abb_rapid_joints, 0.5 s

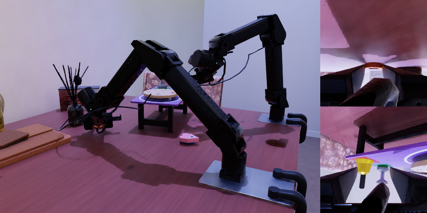R joints 54 101 81 -56 51 68, 318 -88 159, 72 -34 -61, 37 93 -8, 64. L joints -1 139 92 3 35 27, 580 213 10, 59 -56 -57, 68 73 -1, 32. Camera -182 944 362, 52 -81 -25, -84 -54 0
T_ROB_R: MoveAbsJ [54.2,101.5,80.6,-56.1,51.3,67.8], vmax, fine, tool0;
T_ROB_R: g_MoveTo 63.6;
T_ROB_L: MoveAbsJ [-0.8,139.1,91.8,2.9,35.1,27.5], vmax, fine, tool0;
T_ROB_L: g_MoveTo 31.8;

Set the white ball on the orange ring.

T_ROB_R: MoveAbsJ [59.4,69.2,36.4,-24.2,33.1,40.1], vmax, fine, tool0;
T_ROB_R: g_MoveTo 68.3;
T_ROB_L: MoveAbsJ [-1.5,132.6,94.9,-6.6,33.1,25.8], vmax, fine, tool0;
T_ROB_L: g_MoveTo 0.0;
